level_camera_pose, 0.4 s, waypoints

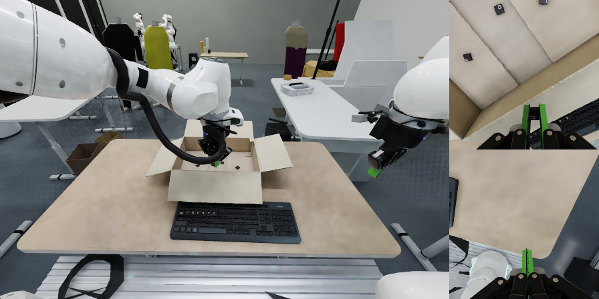R 452 361 366, 0 100 0, 94 0 34, 0. L -30 429 478, 0 100 2, 83 1 -56, 14. Camera 574, 1 61 79, 100 -2 0
R613590342500600500594500534000 L493607369500600502583501444014

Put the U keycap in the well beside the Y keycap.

L494611359500600503563502422000
